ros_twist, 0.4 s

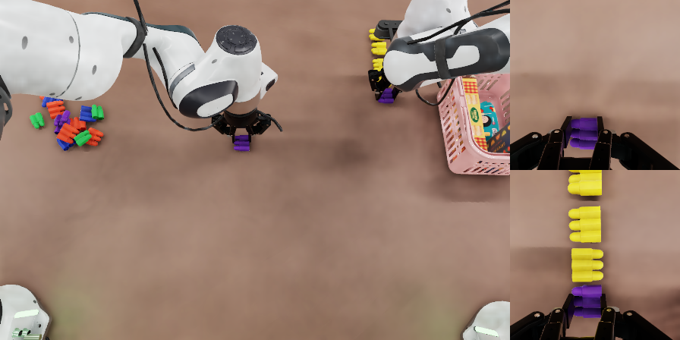R 582 -327 16, 0 0 -100, 3 -100 0, 36. L 445 47 16, 0 0 -100, 4 -100 0, 36. Camera -2 0 892, 38 1 -93, 3 -100 0

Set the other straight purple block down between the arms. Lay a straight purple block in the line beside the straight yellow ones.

right_twist: {linear: {x: 0.000, y: -0.001, z: 0.002}, angular: {x: 0.00, y: 0.01, z: 0.00}}
right_gripper: {position: 0.051}
left_twist: {linear: {x: 0.000, y: 0.002, z: 0.000}, angular: {x: 0.00, y: 0.00, z: 0.00}}
left_gripper: {position: 0.000}
